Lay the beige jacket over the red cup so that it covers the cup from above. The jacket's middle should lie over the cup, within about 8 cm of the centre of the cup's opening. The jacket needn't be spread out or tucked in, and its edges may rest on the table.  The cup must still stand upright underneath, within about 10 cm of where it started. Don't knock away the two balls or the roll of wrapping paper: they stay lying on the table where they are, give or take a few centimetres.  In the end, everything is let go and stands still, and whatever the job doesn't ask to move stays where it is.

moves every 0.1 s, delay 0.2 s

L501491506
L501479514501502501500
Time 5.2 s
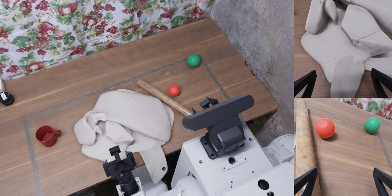C560 R568814423464538585583472548089e642800283 L466812353469562572592499540089e530794217

L503466528502504502500
L504456539503505503500
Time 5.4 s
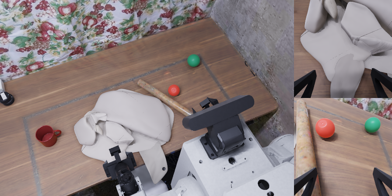C560 R568814423464538585583472548090e642800283 L466813353470563571592499540090e530794217

L503462543503506502500
L503471542500507502500e359505516
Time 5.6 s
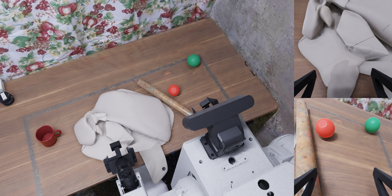C560 R568814423464538585583472548090e642800283 L468807359472563572592498538090e525797222

L503476544498508503500e352499527
L507481552497510502500e358497542
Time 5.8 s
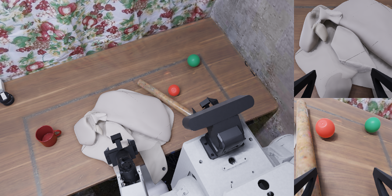C560 R568814423464538585583472548090e642800283 L468801364473560575593497536090e515800225

L506482559497511502500e365496557
L504485562496511503500e376493565
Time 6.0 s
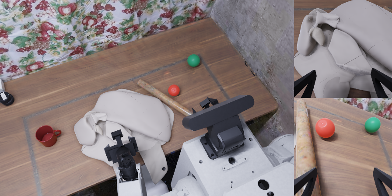C560 R568814423464538585583472548090e642800283 L469800367474561575594497535090e506800225

L503489565496511503500e391491571
L501492566496510504500e406490574
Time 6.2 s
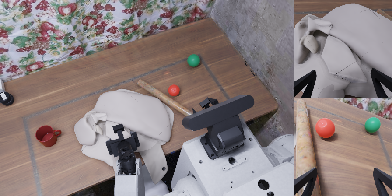C560 R568814423464538585583472548090e642800283 L472798374479561576595496530090e491801231

L501494567496510503500e418489576
L501501566496510503500e427485571
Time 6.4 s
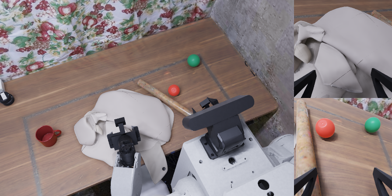C560 R568814423464538585583472548090e642800283 L473797379481562576596496527090e482801236

L500506562497509503500e433482565
L498508553498508503500e440480555
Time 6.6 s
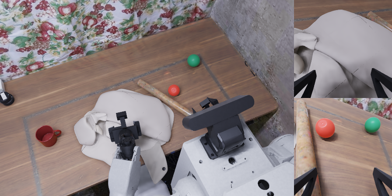C560 R568814423464538585583472548090e642800283 L474797388486563576598497521090e471801245

L495512542498505503500e448479542
L492513532499503503500e456480530
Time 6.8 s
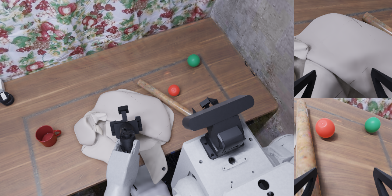C560 R568814423464538585583472548090e642800283 L476799395489564576598497517090e464799252

L491512521e467482519
L490505511
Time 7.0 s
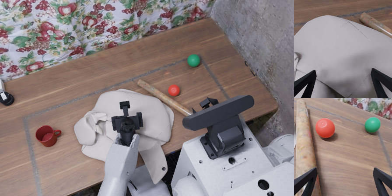C560 R568814423464538585583472548090e642800283 L477802401492565575599497514090e457797259

L493502505
L500505502e485490503
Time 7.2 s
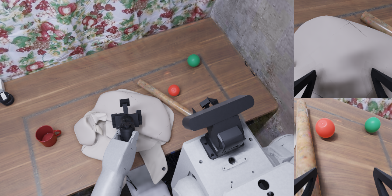C560 R568814423464538585583472548090e642800283 L475805405491566575599499513090e451794262

L501506502e482488503
L495505502
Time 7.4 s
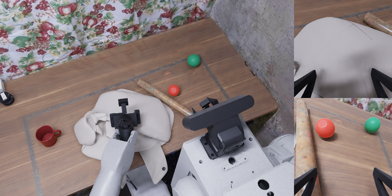C560 R568814423464538585583472548090e642800283 L474805405490565575599499514090e450793262

L492504503
L496506502
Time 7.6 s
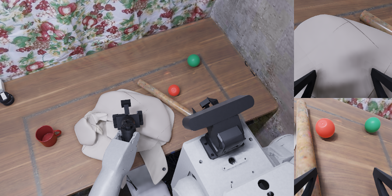C560 R568814423464538585583472548090e642800283 L477807405492565576599498513090e448791263

L498504501e491493502
L498502501e490493502
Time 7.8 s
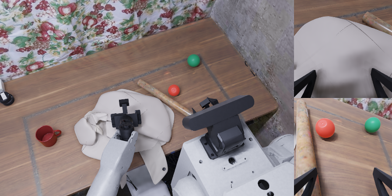C560 R568814423464538585583472548090e642800283 L475807406491565576599498513090e446790263

L499503499
L498501500
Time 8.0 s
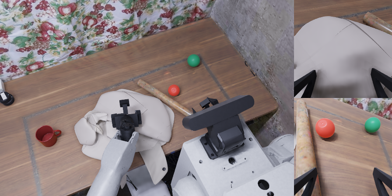C560 R568814423464538585583472548090e642800283 L475807406490564576599499514090e446790263

L498502499
L499502500
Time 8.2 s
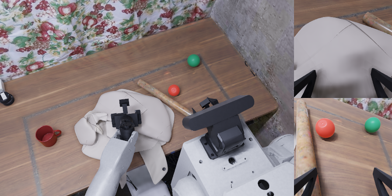C560 R568814423464538585583472548090e642800283 L475807406490564576599499513090e444789264

hold
hold
hold
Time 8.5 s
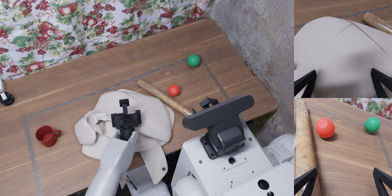C560 R568814423464538585583472548090e642800283 L475807406490564576599499513090e444789264

hold
L499500499500500500460
L499500500500500500460
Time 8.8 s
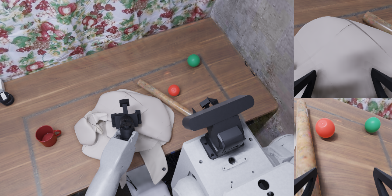C560 R568814423464538585583472548090e642800283 L475808406490564576599499513089e444789264

L500501499500500500460
L498500499500499501460
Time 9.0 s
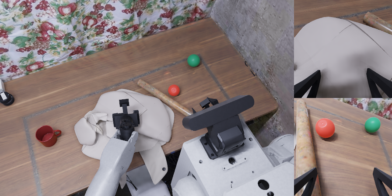C560 R568814423464538585583472548090e642800283 L475808406491564576599499513065e444789264

L500501499500500500462
L499501499500500500478
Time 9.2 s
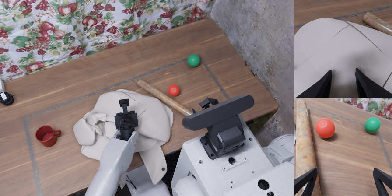C560 R568814423464538585583472548090e642800283 L475807406490564576599499513031e444789264

L499502500499500500492
L499501500500500500492
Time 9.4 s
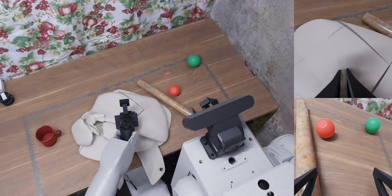C560 R568814423464538585583472548090e642800283 L475807406490564576599499513010e444789264

L499500500500500500492
L495491498
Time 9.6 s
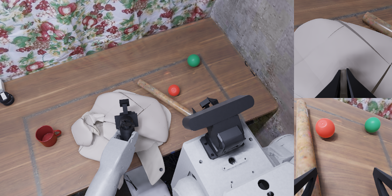C560 R568814423464538585583472548090e642800283 L475807406490564576599499513009e444789264

L490482495
L485466493502500501492
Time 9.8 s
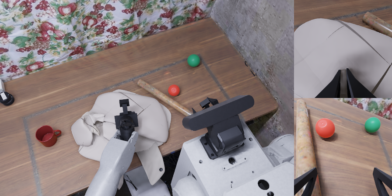C560 R568814423464538585583472548090e642800283 L475808406490564576599499513009e444789264

L483451494505499501492e477480496
L489441498507500501492e477480502
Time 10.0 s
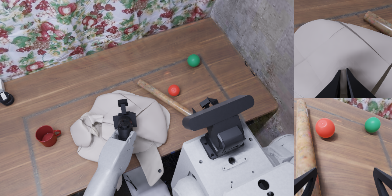C560 R568814423464538585583472548090e642800283 L473805405491565575599499513009e442787263

L494435502508501501492
L494428506510500502492
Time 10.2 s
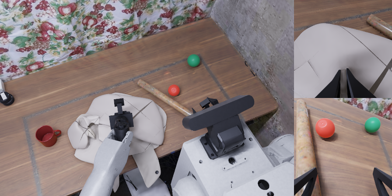C560 R568814423464538585583472548090e642800283 L470799402490566575599499514009e439784261

L497427507511500501492
L492429506510500501492e476477513
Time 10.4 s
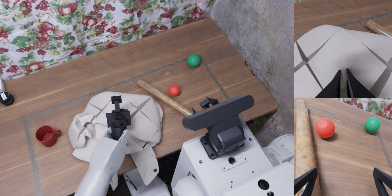C560 R568814423464538585583472548090e642800283 L468792401490565575599500513009e436781261

L488431505510500501492e470469512
L478430504509500502492
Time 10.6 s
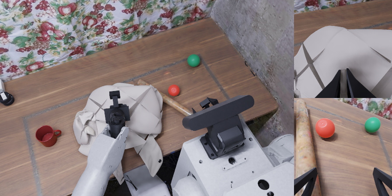C560 R568814423464538585583472548090e642800283 L467781402490561578599500513009e434781263

L473430504510499502492
L475437504509499501492e472462502
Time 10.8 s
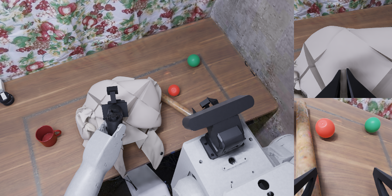C560 R568814423464538585583472548090e642800283 L464769402490558581599499512009e428774265

L477442502508500501492e469455498
L477449501507500502492e472455495
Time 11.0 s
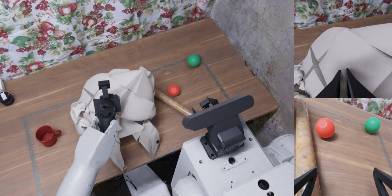C560 R568814423464538585583472548090e642800283 L458758403489555583599499514009e423768266

L477455502507499503492
L489470503506499502492
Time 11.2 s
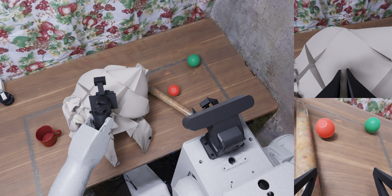C560 R568814423464538585583472548090e642800283 L455751403490553584599498513009e418761265

L501483502504501500492e495492501
L506488501503501499492e497495501
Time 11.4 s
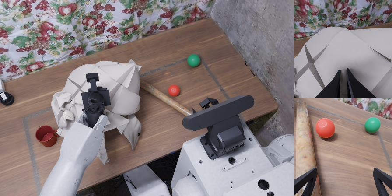C560 R568814423464538585583472548090e642800283 L450746403488551585599500514009e415755264

L506487502504501499492
L503484502505500501492
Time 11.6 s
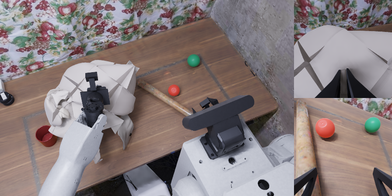C560 R568814423464538585583472548090e642800283 L449744403487551585599500514009e415755264

L502484502505500501492
L503488501
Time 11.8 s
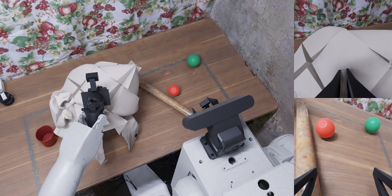C560 R568814423464538585583472548090e642800283 L450745403489551585599499514009e414754264

L501493501
L500497501
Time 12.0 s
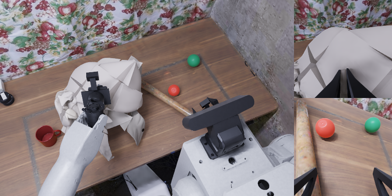C560 R568814423464538585583472548090e642800283 L450743403489549586599500513009e414754264

hold
hold
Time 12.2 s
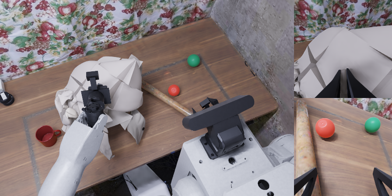C560 R568814423464538585583472548090e642800283 L451742404489549587599499513009e414754264

hold
hold
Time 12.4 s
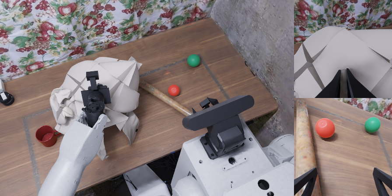C560 R568814423464538585583472548090e642800283 L450742404489548587599499513009e414754264

hold
hold
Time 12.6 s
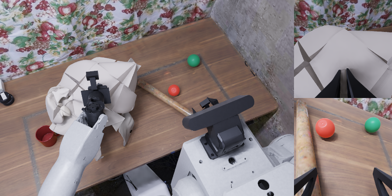C560 R568814423464538585583472548090e642800283 L450742404489548587599499513009e414754264

hold
hold
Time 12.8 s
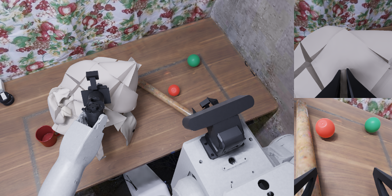C560 R568814423464538585583472548090e642800283 L450742404489548587599499513009e414754264

hold
hold
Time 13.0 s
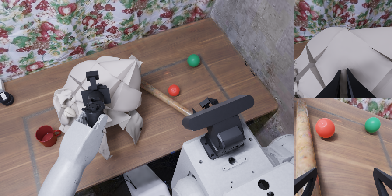C560 R568814423464538585583472548090e642800283 L450741404489548587599499513009e414754264

hold
hold
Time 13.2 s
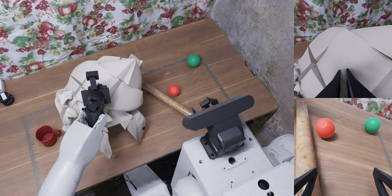C560 R568814423464538585583472548090e642800283 L450741404489548587599499513009e414754264

hold
hold
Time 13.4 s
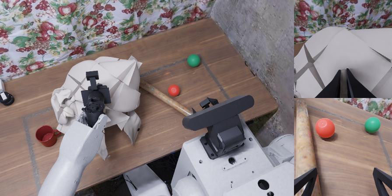C560 R568814423464538585583472548090e642800283 L450741404489548587599499513009e414754264

hold
hold
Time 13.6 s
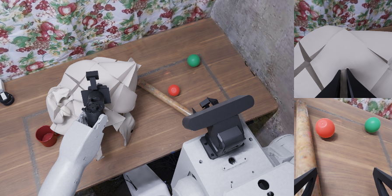C560 R568814423464538585583472548090e642800283 L450741404489548587599499513009e414754264

hold
hold
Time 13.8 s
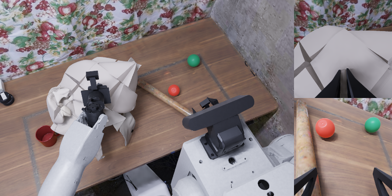C560 R568814423464538585583472548090e642800283 L450741404489548587599499513009e414754264

hold
hold
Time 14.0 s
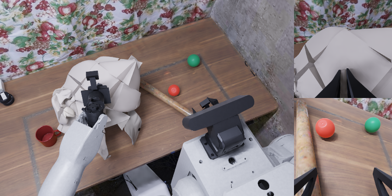C560 R568814423464538585583472548090e642800283 L450741404489548587599499513009e414754264

hold
hold
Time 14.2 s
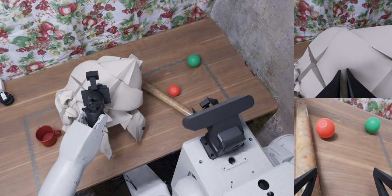C560 R568814423464538585583472548090e642800283 L450741404489548587599499513009e414754264

hold
hold
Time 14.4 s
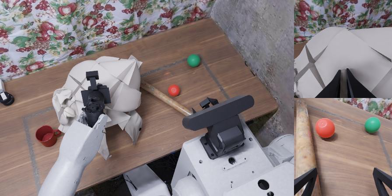C560 R568814423464538585583472548090e642800283 L450741404489548587599499513009e414754264

hold
hold
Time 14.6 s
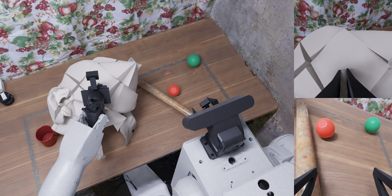C560 R568814423464538585583472548090e642800283 L450741404489548587599499513009e414754264

hold
hold
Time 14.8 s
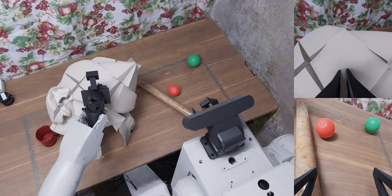C560 R568814423464538585583472548090e642800283 L450741404489548587599499513009e414754264

hold
hold
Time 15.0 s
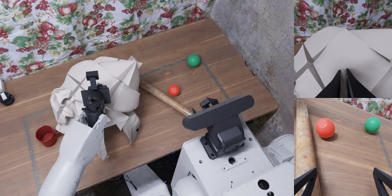C560 R568814423464538585583472548090e642800283 L450741404489548587599499513009e414754264

hold
hold
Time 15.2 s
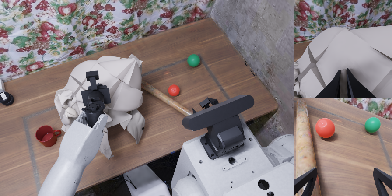C560 R568814423464538585583472548090e642800283 L450741404489548587599499513009e414754264

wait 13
L488500498
L476500497499500500492
L461500495
L456501495498498501492e487461475
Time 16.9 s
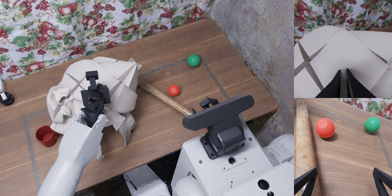C560 R568814423464538585583472548090e642800283 L450741404491548587599498512009e414752263

L456502494498498501492e488460475
L469501495
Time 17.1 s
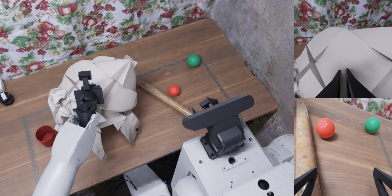C560 R568814423464538585583472548090e642800283 L442741403490548587599498512009e412747259

L468499496
L468501497499500500492
